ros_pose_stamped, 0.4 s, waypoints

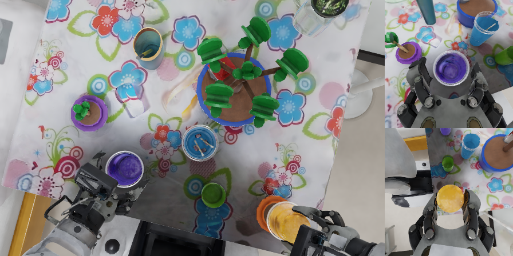R 194 -157 165, 9 67 -73, 99 -13 1, 59. L 216 181 75, 83 -25 -50, -29 -96 0, 96. Camera 281 65 849, 6 0 -100, 24 -97 2
right_pose: {position: {x: 0.1937, y: -0.1566, z: 0.1646}, orientation: {x: -0.697, y: -0.617, z: -0.276, w: 0.239}}
right_gripper: {position: 0.0588}
left_pose: {position: {x: 0.2158, y: 0.1808, z: 0.0748}, orientation: {x: 0.858, y: -0.127, z: 0.493, w: 0.073}}
left_gripper: {position: 0.0957}

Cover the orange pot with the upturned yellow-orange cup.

right_pose: {position: {x: 0.1932, y: -0.1539, z: 0.1296}, orientation: {x: -0.698, y: -0.618, z: -0.274, w: 0.236}}
right_gripper: {position: 0.0518}
left_pose: {position: {x: 0.2166, y: 0.1797, z: 0.0483}, orientation: {x: 0.857, y: -0.126, z: 0.495, w: 0.074}}
left_gripper: {position: 0.0963}
